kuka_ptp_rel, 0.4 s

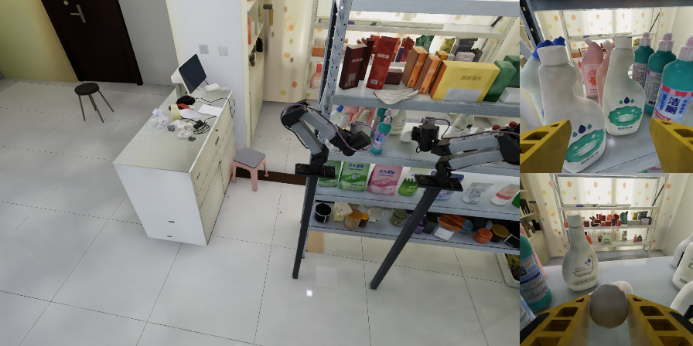R joints 58 45 6 25 66 12, 234 -224 169, 98 -15 -10, -15 -99 2, 29. L joints -99 48 16 -9 -82 -40, 137 131 177, 96 -26 -9, -26 -97 -2, 72. Camera -1119 448 1031, 72 10 -69, 14 -99 0

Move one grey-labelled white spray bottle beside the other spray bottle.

R: PTP_REL {A1 -7.51, A2 7.02, A3 0.37, A4 15.93, A5 -8.60, A6 -6.72}
R: GRIP(27.1)
L: GRIP(72.7)
